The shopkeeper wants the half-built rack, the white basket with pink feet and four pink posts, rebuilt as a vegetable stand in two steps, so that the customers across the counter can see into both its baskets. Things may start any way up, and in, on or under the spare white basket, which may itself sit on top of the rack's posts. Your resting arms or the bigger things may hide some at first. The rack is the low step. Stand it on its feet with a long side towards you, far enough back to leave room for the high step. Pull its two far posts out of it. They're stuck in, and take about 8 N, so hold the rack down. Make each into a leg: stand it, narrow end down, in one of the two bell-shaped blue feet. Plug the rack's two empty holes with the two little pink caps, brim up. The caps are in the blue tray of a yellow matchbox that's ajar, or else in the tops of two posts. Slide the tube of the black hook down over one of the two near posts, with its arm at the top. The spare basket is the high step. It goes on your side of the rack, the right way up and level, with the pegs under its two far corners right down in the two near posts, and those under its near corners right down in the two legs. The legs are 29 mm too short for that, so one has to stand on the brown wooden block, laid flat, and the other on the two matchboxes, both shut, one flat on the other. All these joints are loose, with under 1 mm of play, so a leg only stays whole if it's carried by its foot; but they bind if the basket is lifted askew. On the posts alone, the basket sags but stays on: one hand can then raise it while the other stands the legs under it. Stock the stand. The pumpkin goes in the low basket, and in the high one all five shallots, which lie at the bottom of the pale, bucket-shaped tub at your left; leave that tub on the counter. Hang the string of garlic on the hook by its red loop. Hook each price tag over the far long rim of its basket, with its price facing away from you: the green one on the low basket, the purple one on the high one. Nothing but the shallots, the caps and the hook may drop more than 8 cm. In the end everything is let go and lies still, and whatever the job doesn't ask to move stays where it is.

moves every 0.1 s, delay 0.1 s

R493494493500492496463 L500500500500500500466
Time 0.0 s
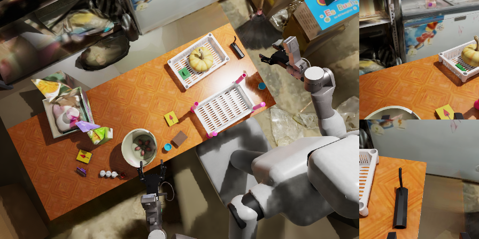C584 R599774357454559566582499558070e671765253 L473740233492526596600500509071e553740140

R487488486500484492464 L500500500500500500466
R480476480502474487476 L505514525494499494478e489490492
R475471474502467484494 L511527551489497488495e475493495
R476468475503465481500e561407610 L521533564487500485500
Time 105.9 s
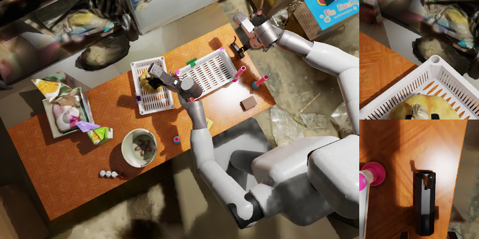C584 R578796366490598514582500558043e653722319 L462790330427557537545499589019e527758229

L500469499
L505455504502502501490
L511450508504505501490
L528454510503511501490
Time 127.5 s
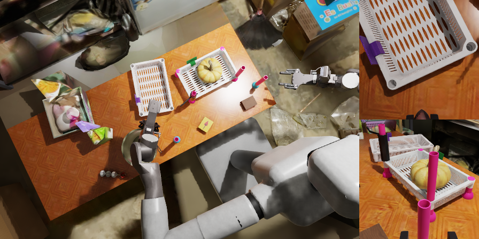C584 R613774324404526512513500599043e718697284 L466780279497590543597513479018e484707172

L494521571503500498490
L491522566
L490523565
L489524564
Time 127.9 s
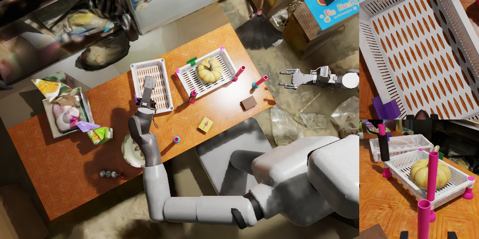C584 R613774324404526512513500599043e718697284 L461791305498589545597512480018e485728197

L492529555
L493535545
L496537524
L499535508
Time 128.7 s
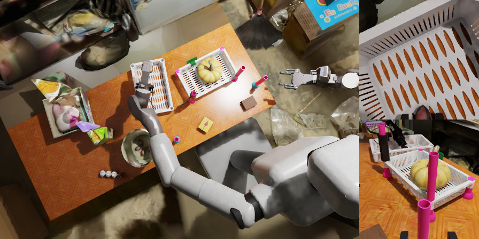C584 R613774324404526512513500599043e718697284 L457811325499589546598511481030e493734224

L502498503
L502498503
L502498503
L502498502
L502498502
L501498502
L501498502
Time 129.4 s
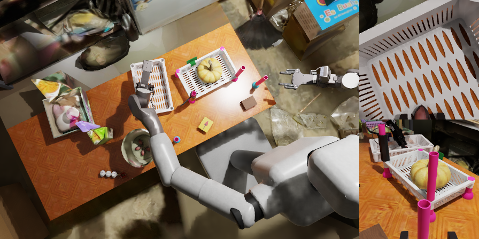C584 R613774324404526512513500599043e718697284 L457811326499589545597511481032e493734224

L501498502
L501498502
L501498502
L501498502
L501499501
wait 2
L501489501
L501479501
L498465493502500500500
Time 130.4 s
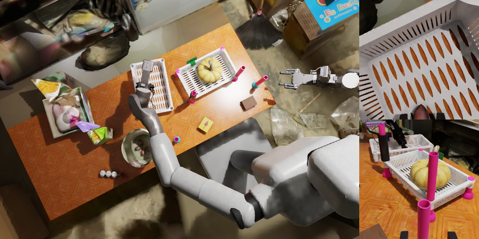C584 R613774324404526512513500599043e718697284 L458808326499589545597511481032e492733222

L497458485503500501500
L494460465506500503500
L496466449508500504500
L493471438507499505500
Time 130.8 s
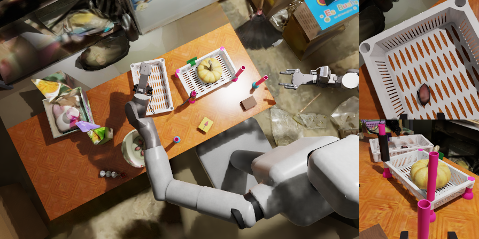C584 R613774324404526512513500599043e718697284 L456793317497586551597514482032e487730207

L494471439508500505500
L494470439508500505500e504474424
L493472437506499505500e506456429
L492482445504495502500
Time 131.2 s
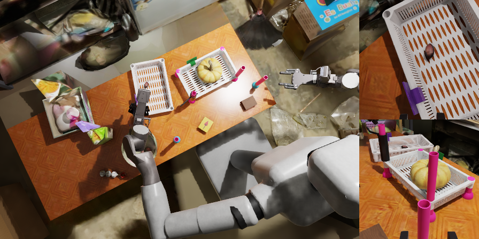C584 R613774324404526512513500599043e718697284 L454779293491578562596522486032e486722176

L497491459500495501500
L504493461499495499500e520502467
L502493466500495499500e525523471
L497497452498482492500
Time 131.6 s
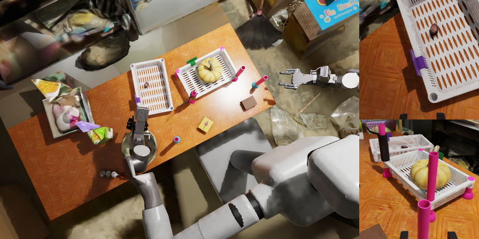C584 R613774324404526512513500599043e718697284 L453774277486576563597524493032e491713160

L498500440494472486500
L502505446492467483500
L502510455490465482500
L504507472493474486500
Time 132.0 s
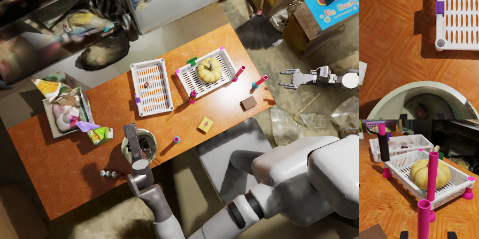C584 R613774324404526512513500599043e718697284 L452776255480586548595505530032e501724152

L501511468490476487500e486466496
L500511473491483491500e490475498
L499507482494490495500e494485500
L497502493497498499500
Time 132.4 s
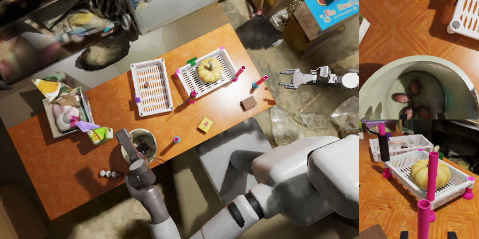C584 R613774324404526512513500599043e718697284 L454779247482591537585496552032e499718151

hold
hold
hold
hold
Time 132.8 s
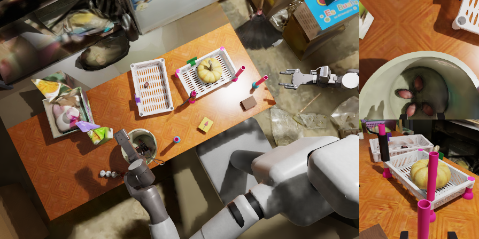C584 R613774324404526512513500599043e718697284 L453779246482592535585496553032e498716152

L499511502
L498523503
L499540503
L499550505e482474513
L498552505e475466522
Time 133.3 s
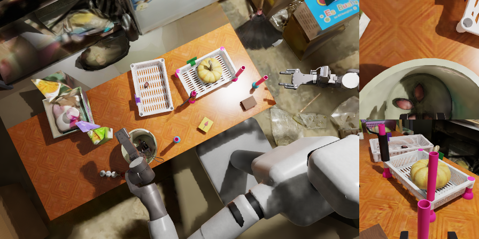C584 R613774324404526512513500599043e718697284 L452789249482591537585495553032e495712155

L497550502
L496543501
L493536500497501501500
L494527494496501502500e485474546
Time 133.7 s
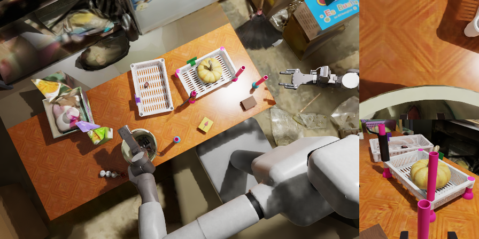C584 R613774324404526512513500599043e718697284 L451806254483591538584493554032e483695169

L501521492496501501500
L501510497499500500468
L500503499500501500468
L500500500500500500481
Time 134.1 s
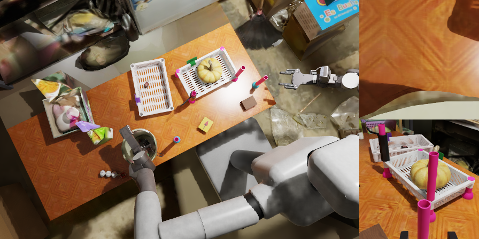C584 R613774324404526512513500599043e718697284 L450813252482592535584496553019e480689181

L500500500500500500483
L499500500500500500483
L500500500500500500483
hold
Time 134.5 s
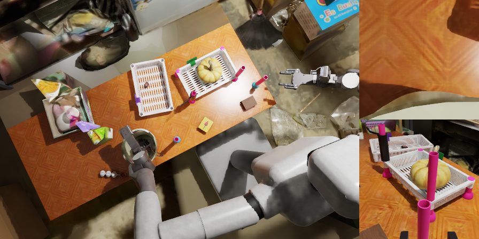C584 R613774324404526512513500599043e718697284 L450813252482592535585496553018e480690179

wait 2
L502479496500504503490
L507467495500508503490
L506468503503504502490
L503450505505506504490
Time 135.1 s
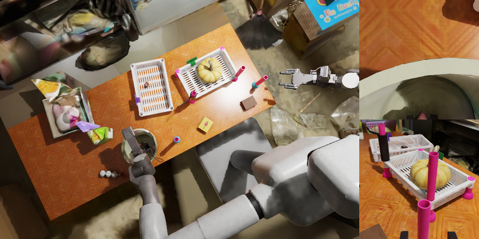C584 R613774324404526512513500599043e718697284 L451807248482593533589501546018e486699164

L503433498502514507490
L504428495502514508490
L503429497503513508490
L511451524518503510490
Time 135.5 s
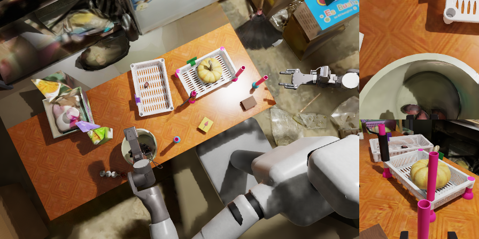C584 R613774324404526512513500599043e718697284 L453781248480590539595508529018e498712150

L518473551533494511490
L526498563528496505490e503516504
L523511567518499502490e471496527
L515523566504504500490
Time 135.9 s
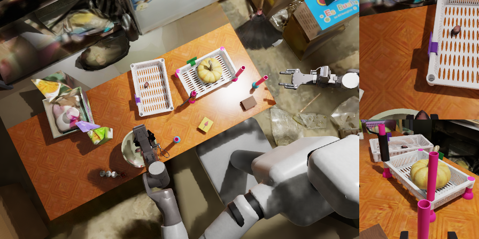C584 R613774324404526512513500599043e718697284 L458771268467567567593509537018e502717148

L510531564494507497490
L498530560488507499490e481552567
L502520553493506498490e494558553
L510523573491509496490e495563577
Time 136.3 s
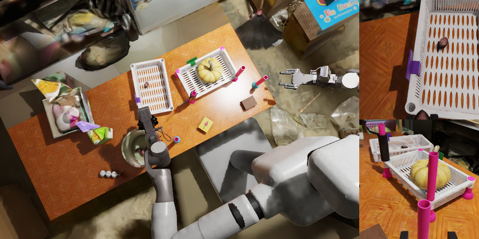C584 R613774324404526512513500599043e718697284 L460782284472571564594508533018e490718166

L511527585488511495490e496553597
L510530589487511494490e497533609
L507533579489509495490e500512600
L503535562491507497490
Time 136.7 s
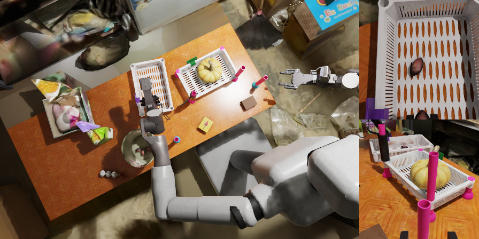C584 R613774324404526512513500599043e718697284 L464796312485583554598505519018e489735195

L499538530494503499490
L498536510
L498524499499500500515
L501510498499500500515
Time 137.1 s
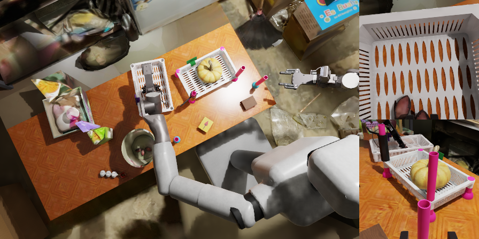C584 R613774324404526512513500599043e718697284 L464809323489586550599504514018e491736214

L501501500500500500512
hold
hold
hold
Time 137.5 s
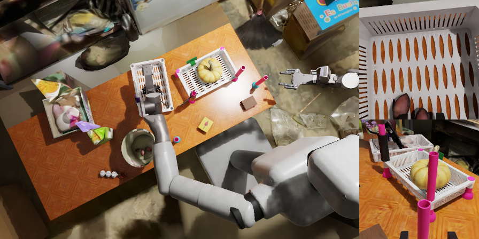C584 R613774324404526512513500599043e718697284 L464811323489586549599504514031e491736214

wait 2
L501489501
L500478501
L496463492499504502500
L494455482497507503500
L490457462493515506500
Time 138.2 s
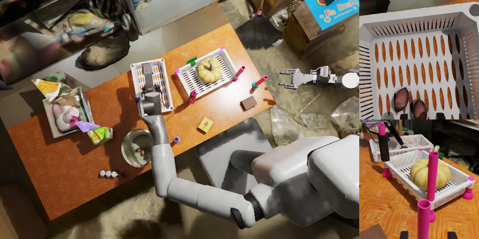C584 R613774324404526512513500599043e718697284 L464801320491587548599504511031e488732210

L489463447490522507500
L485466437488523509500
L486465438488523509500
L488468437488523508500
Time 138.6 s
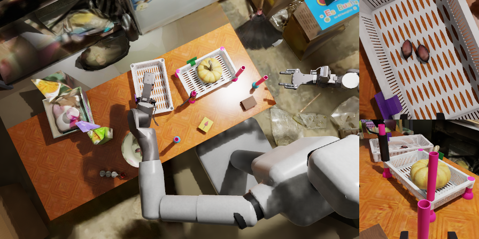C584 R613774324404526512513500599043e718697284 L461786299496593537597512478031e480715196

L487471436488524508500
L487480433488525508500
L487487432487526508500
L488499430486527508500
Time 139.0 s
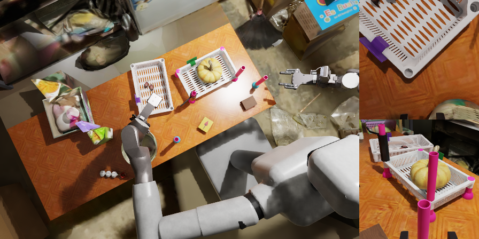C584 R613774324404526512513500599043e718697284 L457776272496598521580516442031e480701180

L489506431486527508500
L492510444489521506500
L495510458492515504500
L498506478495507502500
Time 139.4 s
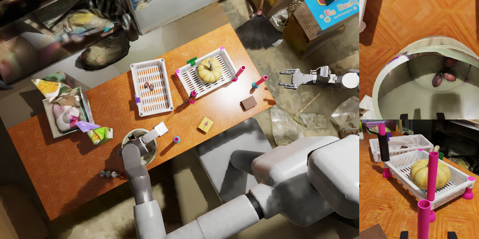C584 R613774324404526512513500599043e718697284 L452778248490599506553510416031e484697168

L499503492
hold
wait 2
L498512498497508501500
L497524496494515501500
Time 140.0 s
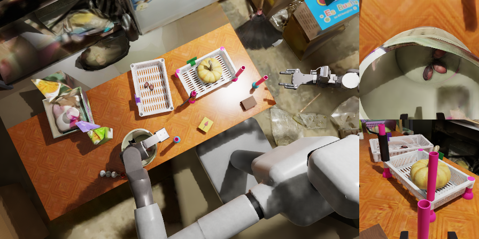C584 R613774324404526512513500599043e718697284 L452779245489599503547508412031e485697166

L497540495491522501500
L496549494490528502500
L496550492491521502500
L495548492494512502500
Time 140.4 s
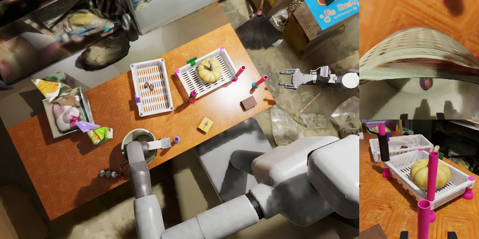C584 R613774324404526512513500599043e718697284 L450795243485599496516499401031e482700172

L494541493497506502500
L495536493498501503500
L497525495
L500516497
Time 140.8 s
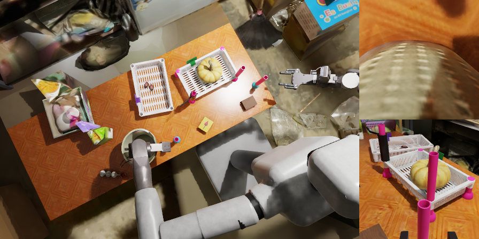C584 R613774324404526512513500599043e718697284 L447810241481598494508495400031e481704177

L499507499500500500469
L499503499500500500469
L499501499500500500482
L499500500500500500483
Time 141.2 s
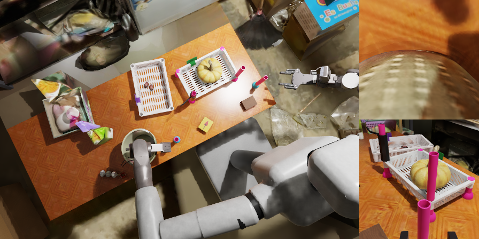C584 R613774324404526512513500599043e718697284 L447813241481598493508495400018e481705178

L499500500500500500483
L499500499
L503480501500500499490
L506461503500500497490
L506442509506495494490
L506434510511491493490
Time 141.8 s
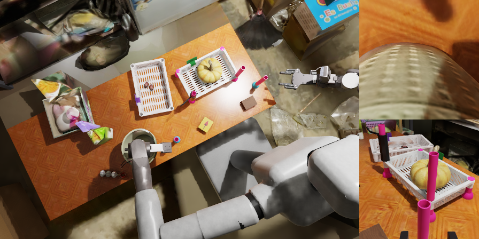C584 R613774324404526512513500599043e718697284 L450803241486599493510494401018e482702174

L502430508515487493490
L503430508517484492490
L502450531517485499490
L503472555517487505490
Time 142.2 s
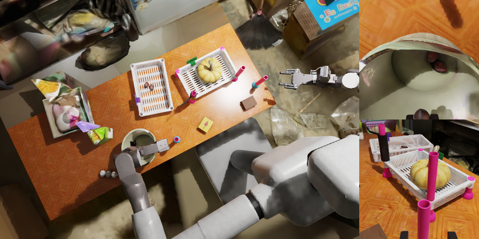C584 R613774324404526512513500599043e718697284 L452778245496599512530512405018e485696164

L512490568515488504490
L511498570514487503490
L513507570512487500490
L513514567510486497490
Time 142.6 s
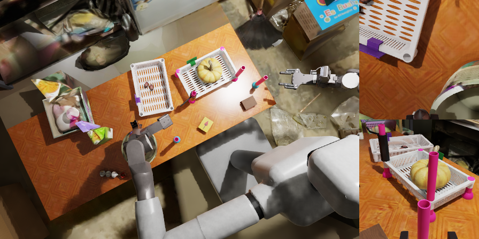C584 R613774324404526512513500599043e718697284 L455774272486594531547533418018e482700172

L511521566508484494490e491536550
L510526564507483491490e497542554
L512531563507482489490
L510531562506482489490
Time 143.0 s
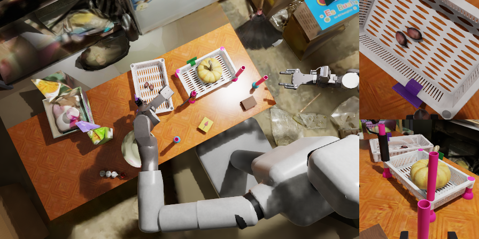C584 R613774324404526512513500599043e718697284 L459782299486591538568537437018e480712193

L509530563506482489490
L508530562506482490490
L508535554505485491490
L507540545504487492490e531530547
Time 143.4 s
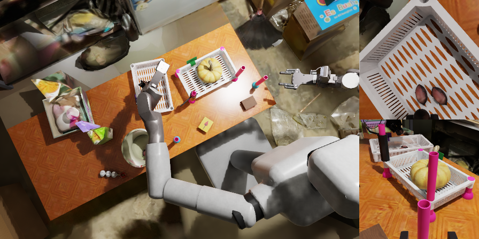C584 R613774324404526512513500599043e718697284 L462795324489589543586530459018e486725215

L503541523502492495490e525525529
L504540506501497497490
L498523498500499500515
L499507498500499500515
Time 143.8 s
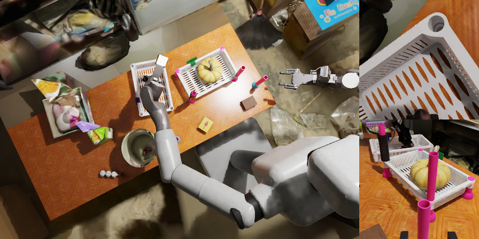C584 R613774324404526512513500599043e718697284 L464810333490589545591526468019e494733226

L498499501500500500512
hold
hold
hold
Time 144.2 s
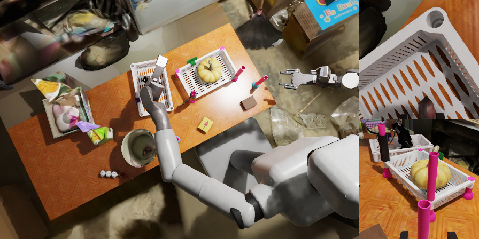C584 R613774324404526512513500599043e718697284 L464811332490589545591526468031e495734227

hold
hold
L500489500
L500479500
L498465493500503500500
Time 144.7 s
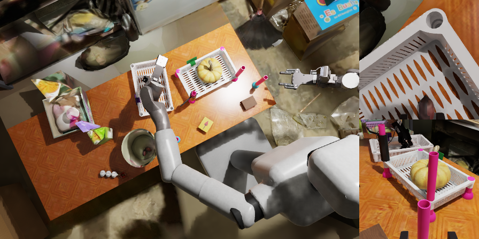C584 R613774324404526512513500599043e718697284 L464809332491589544591526468031e493733225

L498458484499506500500
L494460464497512500500
L494465448495518499500
L490469439494520500500
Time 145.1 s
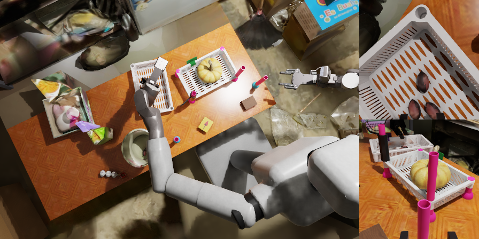C584 R613774324404526512513500599043e718697284 L464794322499591542586522454031e486725215

L491469440495520500500
L492470440494520499500
L492471439494520499500
L491476438494520499500
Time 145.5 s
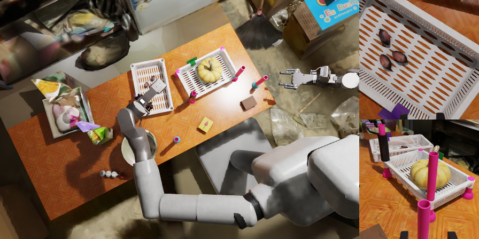C584 R613774324404526512513500599043e718697284 L462782297513594532568515428031e480714198

L492481436494521499500
L494489449495517499500
L494495462496512500500
L495498466496511500500
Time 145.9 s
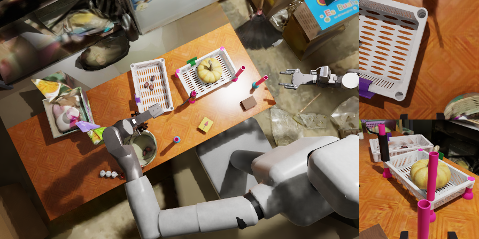C584 R613774324404526512513500599043e718697284 L460776274522596520546508412031e479705186

L495498465496511499500
L493502452494516499500
L491506439493521499500
L491507443494519499500
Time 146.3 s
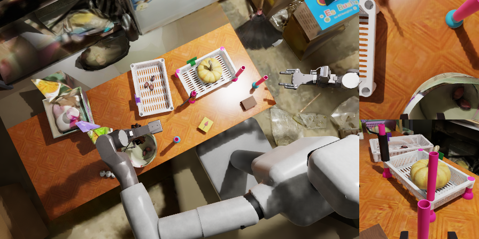C584 R613774324404526512513500599043e718697284 L459777259527596508526501403031e479695182

L492507451495516499500
L495503476497507500500
L498500495
hold
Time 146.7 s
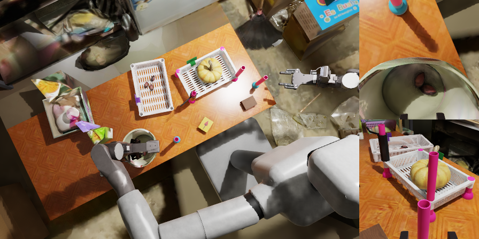C584 R613774324404526512513500599043e718697284 L457779244528596497508495400031e480689180

hold
hold
L501512500
L502523500501501500500
L505540496500502501500
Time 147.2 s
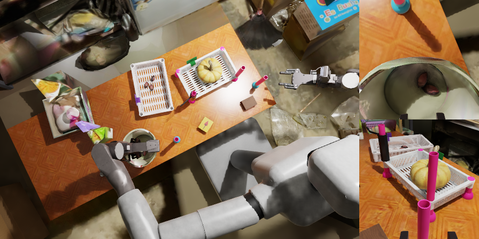C584 R613774324404526512513500599043e718697284 L457782244528596498508496400031e480689181

L506549496500502501500e497516508
L509550493498502501500e497519508
L510548495
L510541496
